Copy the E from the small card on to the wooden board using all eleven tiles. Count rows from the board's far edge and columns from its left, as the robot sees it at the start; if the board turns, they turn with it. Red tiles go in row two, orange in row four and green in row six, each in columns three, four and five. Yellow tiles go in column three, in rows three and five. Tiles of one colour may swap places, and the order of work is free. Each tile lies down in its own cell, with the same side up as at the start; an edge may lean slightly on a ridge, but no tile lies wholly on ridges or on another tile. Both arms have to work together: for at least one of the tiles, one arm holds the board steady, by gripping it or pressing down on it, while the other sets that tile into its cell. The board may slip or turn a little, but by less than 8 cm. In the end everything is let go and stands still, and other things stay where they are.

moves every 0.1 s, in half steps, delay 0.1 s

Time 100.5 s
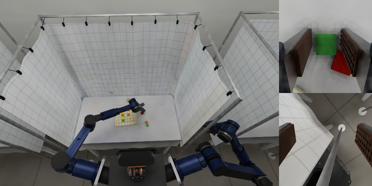C557 R619761344498596528577519439063 L508833418528593524567500426032

L500502500502500499482
L500500500502500499482
L498502501500500500489
L500502500500500500493
L502500499500500500493
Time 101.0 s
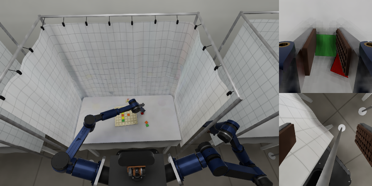C557 R619761344498596528577519439063 L508833418528593525566500425022

L500500500500500500493
L500496500
L500490500
L500482500
L500476500
L498472501
L500472500
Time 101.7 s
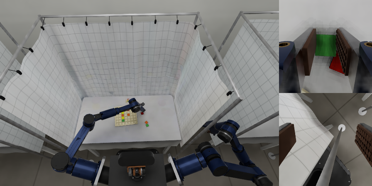C557 R619761344498596528577519439063 L508829418528593525566500425022

L500480500
L498494501
L498500501
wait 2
L496500498500502500490
L482502491498510501490
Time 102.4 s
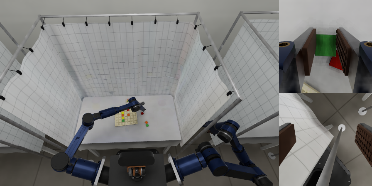C557 R619761344498596528577519439063 L508826418528593525566500425022

L463504484498520501490
L447504476498526501490
L434506464500532503490
L424504454501534502490
L420500444500536500490
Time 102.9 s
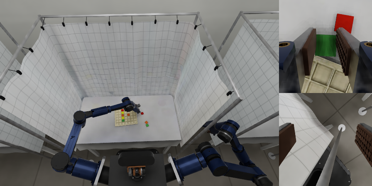C557 R619761344498596528577519439063 L496827411532593517546501411022

L421498435499536498490
L428498435499532498490
L436496438500526500490
L452496451500520500490
L470496470499512498490
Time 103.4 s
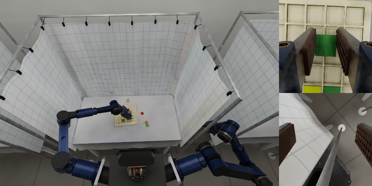C557 R619761344498596528577519439063 L478826393536593506517500401022

L490498490
hold
hold
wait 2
L500508500
L501522502
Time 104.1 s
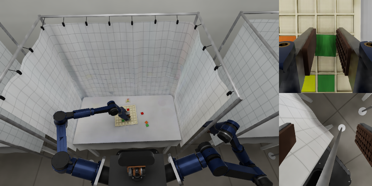C557 R619761344498596528577519439063 L475826391537593505513499401022

L503524500
L502512499
hold
hold
hold
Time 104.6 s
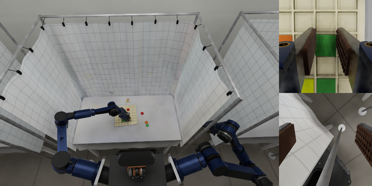C557 R619761344498596528577519439063 L475830391537593504514499401022

hold
L502504499
L503508500
L501508502
L500506500
L500504500
L500504500
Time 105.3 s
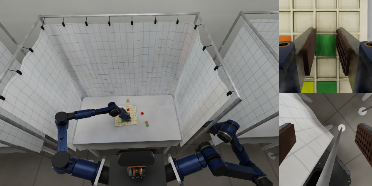C557 R619761344498596528577519439063 L476831391537593505513499401022

L500502500502500499514
L500500500502500499512
L499500498500498500509
hold
hold
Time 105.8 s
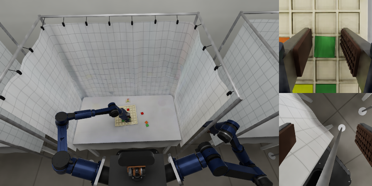C557 R619761344498596528577519439063 L476832391538593505514500401032

hold
L500496500
L501490502
L500484500
L500480500
L498476501
L500472500
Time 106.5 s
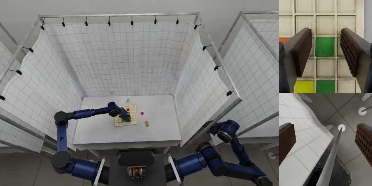C557 R619761344498596528577519439063 L476828391538592505514500401032

L501484502
L501496502
hold
hold
L501504502501502504500
L504510507504502515500
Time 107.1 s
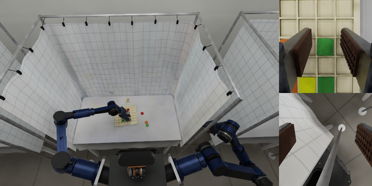C557 R619761344498596528577519439063 L476825391537593505514500401032

L506508511506500516500
L505502503502500506500
hold
hold
hold
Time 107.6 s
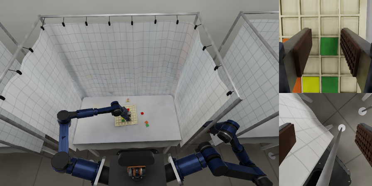C557 R619761344498596528577519439063 L477827392530595507513504401032

hold
L497508497498500501500
L494524489494500505500
L493526488493502504500
L496512493
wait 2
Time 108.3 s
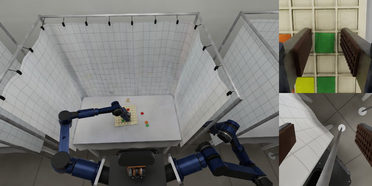C557 R619761344498596528577519439063 L475830391528596504513500401032

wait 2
L500502500
L499506498498498501500
L499506498
L498504501
hold
L500502500
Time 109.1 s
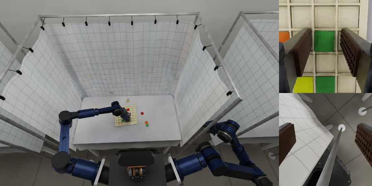C557 R619761344498596528577519439063 L475831391528596503514500401032

L500502497
L501502494
L501500494497500500500
L499500496
hold
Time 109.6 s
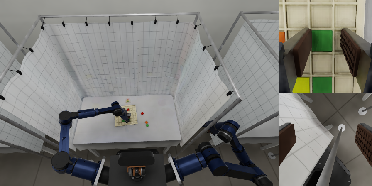C557 R619761344498596528577519439063 L475832390528596502514499401032

hold
L500496500
L500490500
L501482504
L504476507503500500500
L503472510
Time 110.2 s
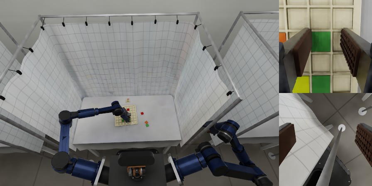C557 R619761344498596528577519439063 L475829390528596502513499401032

L501480507
L501492504
hold
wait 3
L500500500500498500508
L499500498500500500508
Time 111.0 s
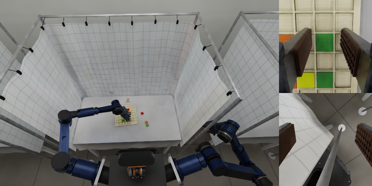C557 R619761344498596528577519439063 L476826391528596503513499401033

L500500500500500500506
hold
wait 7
L503500500500496500500
L508502501498492501500
L514504501497488503500
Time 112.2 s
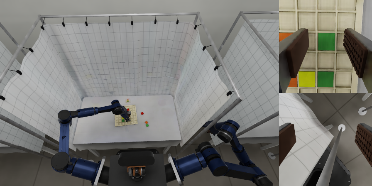C557 R619761344498596528577519439063 L475826391527596504517499401039

L520504502498484504500
L523504502497480505500
L526502500495476504500
L530502499497474505500
L531504500497472505500
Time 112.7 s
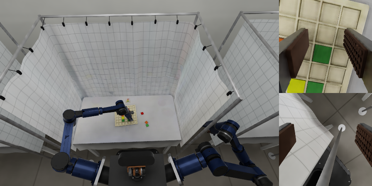C557 R619761344498596528577519439063 L481827392522597505536497407039

L537504501498470504500
L537504498499468506500
L539504494499466506500
L541502493499464506500
L542502491501462504500
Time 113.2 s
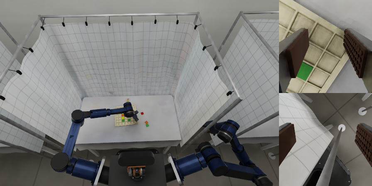C557 R619761344498596528577519439063 L490828392514598510565498424039

L544500490503462503500
L542500489503462503500
L541500487503462503500
L541500484504462502500
L540498483506460501500
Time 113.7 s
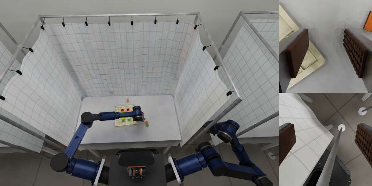C557 R619761344498596528577519439063 L501828389506599516589502455039

L539498481506462501500
L536498481506464501500
L535498479507466499500
L530496480507468499500
L528496480507470499500
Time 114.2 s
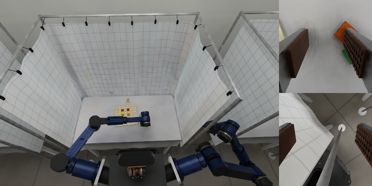C557 R619761344498596528577519439063 L510827385499597522599503490039

L526496481509472498500
L523496481509476498500
L517498483506478498500
L514498486504482499500
L512498490504486499500
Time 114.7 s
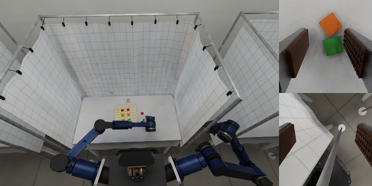C557 R619761344498596528577519439063 L516827380494596528599502516039

L509498492503490497500
L505498493
hold
hold
hold
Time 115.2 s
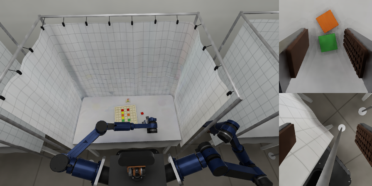C557 R619761344498596528577519439063 L517826379493595529597500523039

hold
hold
L500504500501496502500
L502512496501488502500
L502514493500488500500
L500508497
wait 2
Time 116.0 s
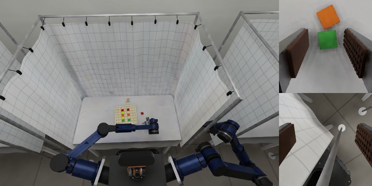C557 R619761344498596528577519439063 L517828378491595529596501529039

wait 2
L500506500
L503520500
L503524500500500497500
L502512499
hold
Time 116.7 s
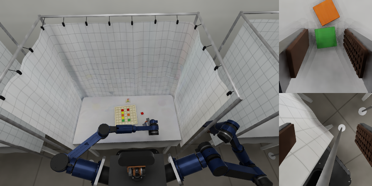C557 R619761344498596528577519439063 L518832377491595529596500528039

hold
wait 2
L500494500
L500480500
L500476500
L500488500
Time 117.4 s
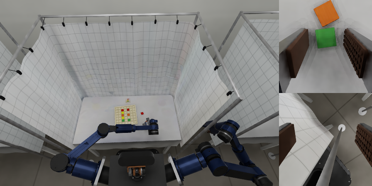C557 R619761344498596528577519439063 L518829378492595529596500528039

hold
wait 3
L498500504
L496500511498504501500
L495500512
L497498505
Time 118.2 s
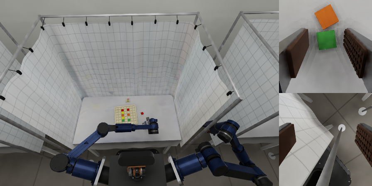C557 R619761344498596528577519439063 L518828379492595529596500526039

hold
hold
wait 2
L503508500
L503522500
L502524499
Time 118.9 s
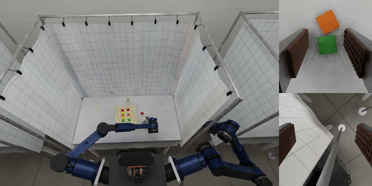C557 R619761344498596528577519439063 L517829380492595529596500527039

L502512499
hold
hold
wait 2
L502504499
L502508496
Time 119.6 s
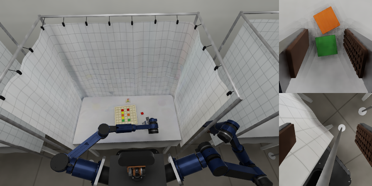C557 R619761344498596528577519439063 L517832380491595529596500527039

L501508494
L502506496
L500504497
L500504497
L500502500502500499476
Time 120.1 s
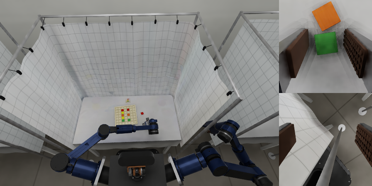C557 R619761344498596528577519439063 L518833379491595529596500527039

L500500500502502499476
L498500501500500500485
L501500502500500500494
L499498498500500500494
L499498498500500500493
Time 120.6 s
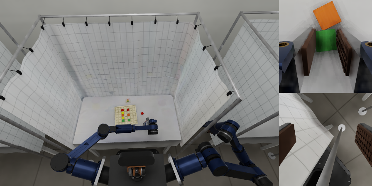C557 R619761344498596528577519439063 L518833379492595530596500527023

L500494500
L500490500500500500504
L501482502
L500476503
L498472501
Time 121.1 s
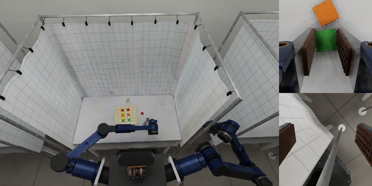C557 R619761344498596528577519439063 L518831378492595530597500526023

L500470500500500500490
L501480502
L500492503500500500504
hold
hold
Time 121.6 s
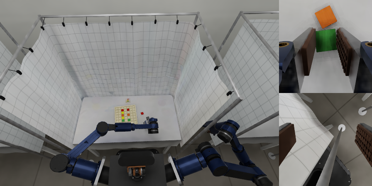C557 R619761344498596528577519439063 L518826378492595529597500526023

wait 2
L495500504
L483500514500502500500
L468502527500506500500
L449502539500508500500
L432502543501508502500
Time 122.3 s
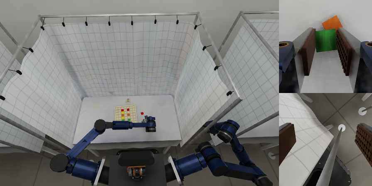C557 R619761344498596528577519439063 L513826382493595530597500523023

L418502542501510502500
L408502539500512500500
L397502532500512500500
L396502521500512500500
L398500511500512500500
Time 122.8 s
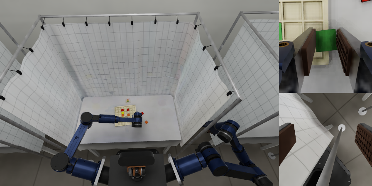C557 R619761344498596528577519439063 L490826391496595531599500511023

L403500502500510500500
L412500494500508500500
L427498490500508500500
L448498491500506500500
L468498493
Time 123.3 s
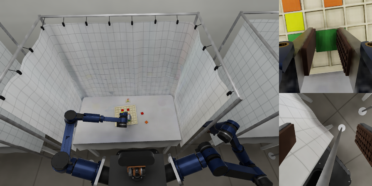C557 R619761344498596528577519439063 L468826390499595531600500502023

L487500497500502500490
L498500501500500500504
hold
hold
L500500500500500500490
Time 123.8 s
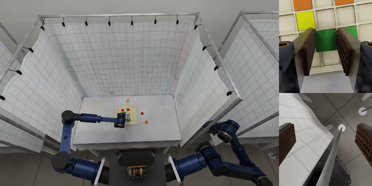C557 R619761344498596528577519439063 L465826390500595531600500500023

L501508502
L505522503499498498504
L505524503
L501512502
hold
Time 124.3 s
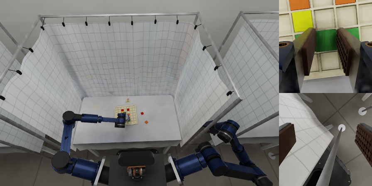C557 R619761344498596528577519439063 L466829391500595531600500502023

hold
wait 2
L502504499
L503508500
L503508500
L502506499
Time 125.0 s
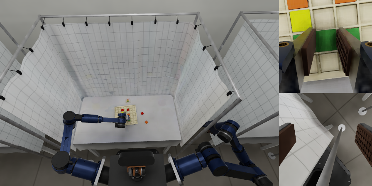C557 R619761344498596528577519439063 L466830391500595531600500502023

L502504499
hold
L500502500500500500514
L500502500500500500511
L500500500500500500507
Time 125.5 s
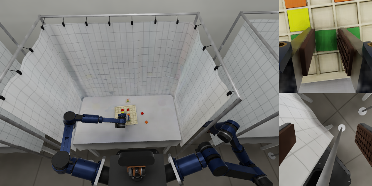C557 R619761344498596528577519439063 L466831391500595531600500502029

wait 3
L500496500
L500490500
L500484500
L500480500
L500476500
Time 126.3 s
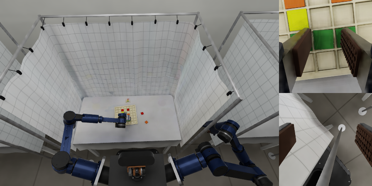C557 R619761344498596528577519439063 L467829390500595531600500501033

L500472503
L500484503
L500496500
hold
hold
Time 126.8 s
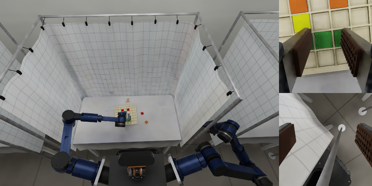C557 R619761344498596528577519439063 L467825391500595531600499501033

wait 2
L507500502500502500500
L525504503500512500500
L550506498499524498500
L570508497499532498500
L586508497500540500500
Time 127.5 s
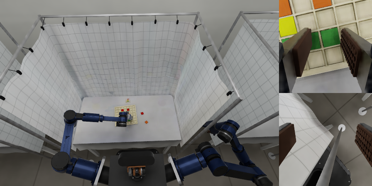C557 R619761344498596528577519439063 L474826391504595530599499488033

L599508494502546499500
L605508489503548497500
L602506486504548499500
L600504483506546498500
L590502483506540498500
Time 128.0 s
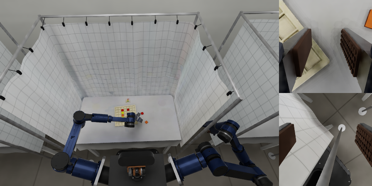C557 R619761344498596528577519439063 L501828389518594528584499446033

L577502483506534498500
L557500487504526499500
L532500492502514499500
L513500497
hold
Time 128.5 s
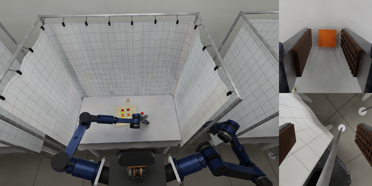C557 R619761344498596528577519439063 L516828386527593526569500428033

hold
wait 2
L503508500500502500500
L507522505502506499500
L507524505
L503512500
